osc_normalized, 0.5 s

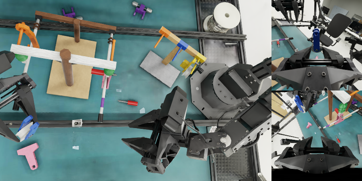R -147 -118 206, 14 75 -65, 83 -45 -33, 36. L -135 114 194, -75 -62 -23, -66 67 34, 42. Camera -171 -3 758, 22 -22 -95, -3 -97 22

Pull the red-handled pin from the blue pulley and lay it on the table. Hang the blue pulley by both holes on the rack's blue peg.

[-0.152, 0.146, 0.224, 0.243, 0.099, -0.134, 0.07, -0.178, -0.308, -0.067, 0.256, 0.013, 0.143, 0.22]
